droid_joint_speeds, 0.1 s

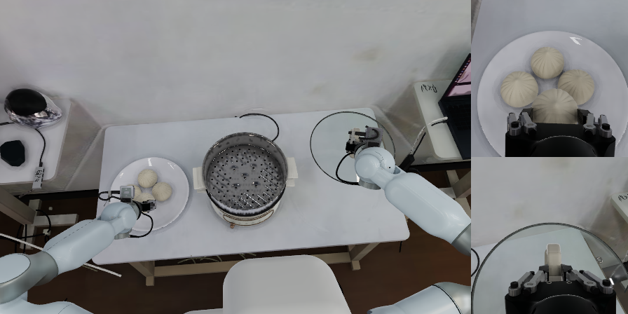R joints 42 19 -82 104 125 -19 50, 607 -405 309, 69 -18 -71, -25 -97 0, 20. L joints -24 -27 94 -94 -111 16 -25, 542 345 74, 50 -4 -87, -7 -100 0, 68. Camera 0 18 1390, 47 -2 -88, -8 -100 -2

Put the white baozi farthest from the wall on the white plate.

[0.00, 0.00, 0.00, 0.00, 0.00, 0.00, 0.00, 1.00, 0.34, -0.03, -0.15, 0.20, 0.13, -0.10, 0.11, 0.37]
